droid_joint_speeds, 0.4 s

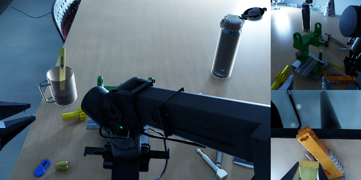R joints 47 117 95 -59 8 -132, 305 -8 53, 17 0 -98, 2 100 1, 21. L joints 7 73 35 21 64 20, 326 193 197, 54 -83 -12, -84 -54 -4, 34. Camera -58 -41 600, 75 3 -65, 5 -100 0

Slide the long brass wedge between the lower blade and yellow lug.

[-0.01, 0.05, 0.05, 0.02, 0.00, -0.19, 1.00, 0.00, 0.00, 0.00, 0.00, 0.00, 0.00, 0.59]
